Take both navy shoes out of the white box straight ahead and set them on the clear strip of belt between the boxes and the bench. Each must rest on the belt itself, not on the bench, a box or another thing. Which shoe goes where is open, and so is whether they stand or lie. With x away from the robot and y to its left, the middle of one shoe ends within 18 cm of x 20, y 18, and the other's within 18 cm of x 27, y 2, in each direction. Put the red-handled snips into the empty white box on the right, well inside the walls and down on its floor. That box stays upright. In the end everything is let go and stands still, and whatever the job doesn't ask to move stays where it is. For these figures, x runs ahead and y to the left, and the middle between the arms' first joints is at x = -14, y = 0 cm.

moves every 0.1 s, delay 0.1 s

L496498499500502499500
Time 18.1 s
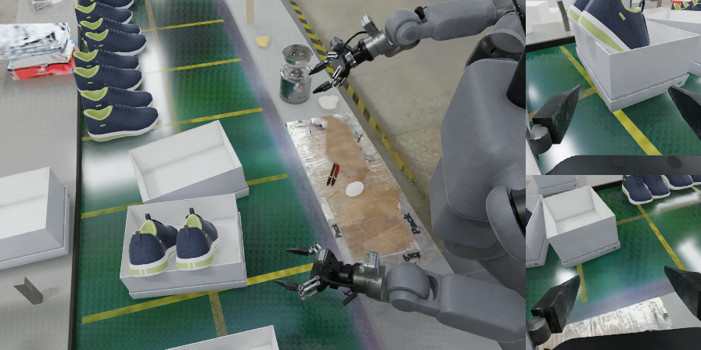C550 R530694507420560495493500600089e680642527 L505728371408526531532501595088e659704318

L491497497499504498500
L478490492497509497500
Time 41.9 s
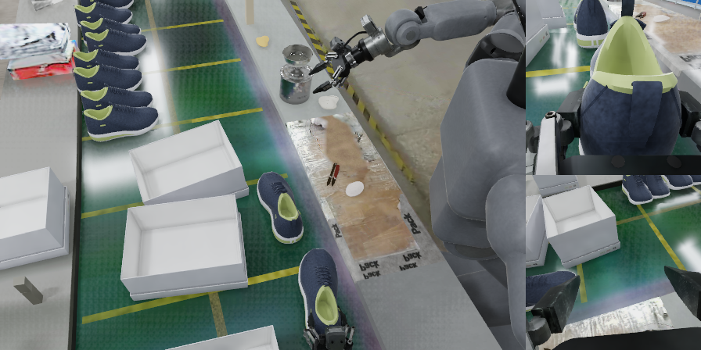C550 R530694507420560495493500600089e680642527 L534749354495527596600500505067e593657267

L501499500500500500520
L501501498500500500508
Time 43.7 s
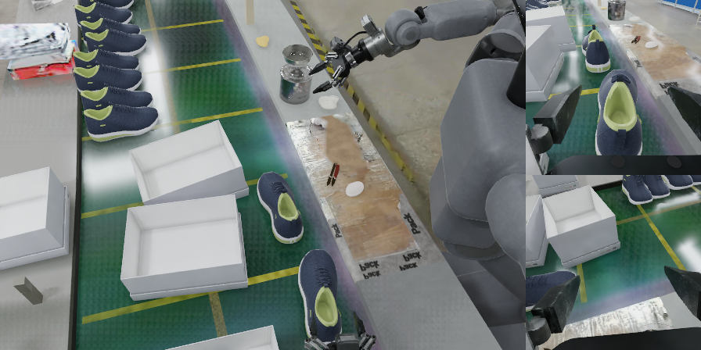C550 R530694507420560495493500600089e680642527 L535721340495527596600501505087e598632265

hold
hold
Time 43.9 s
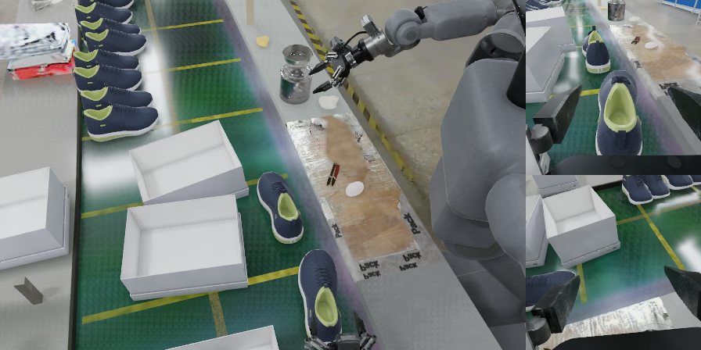C550 R530694507420560495493500600089e680642527 L535720340495527596600501505087e599631265

hold
R502503498500498499495
R504507495501495498495
R508515491502490495483
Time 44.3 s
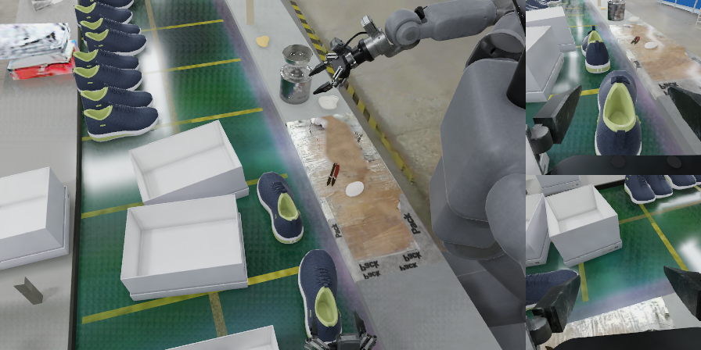C550 R531694505420560493491499600087e680642527 L535720340495527596600501505087e599631265

R512522487502485492485e494481505
R516530483504479490478e488479508
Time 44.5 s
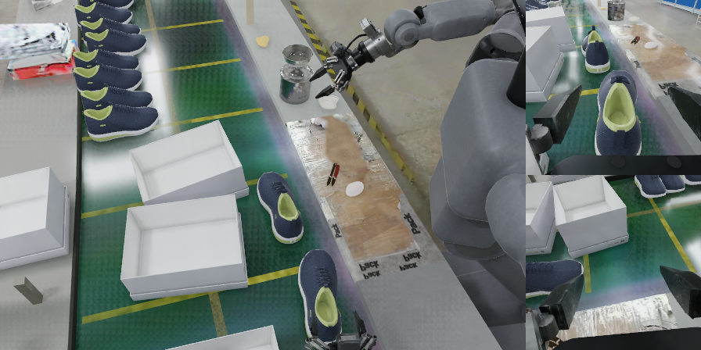C550 R533698503424563486481499598078e680640528 L535720340495527596600501505087e599631265

R520537480506475489485
R522540477507474488484
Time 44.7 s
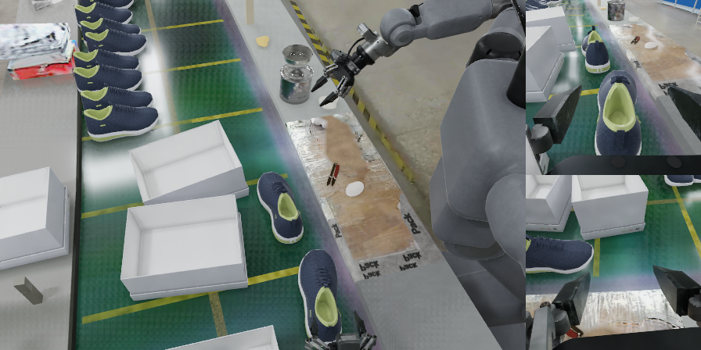C550 R536704498432569477465497593066e677637530 L535720340495527596600501505087e599631265

R521540476508474489490
R521539474508473489491
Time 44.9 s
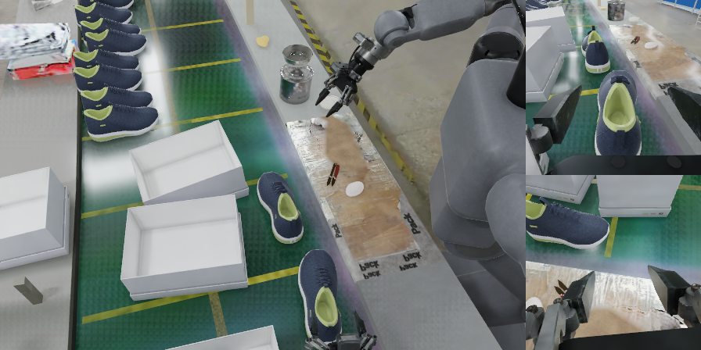C550 R541712494443576469447495585057e672635532 L535720340495527596600501505087e599631265

R521539474508473489495
R520538474508473490500e460510517
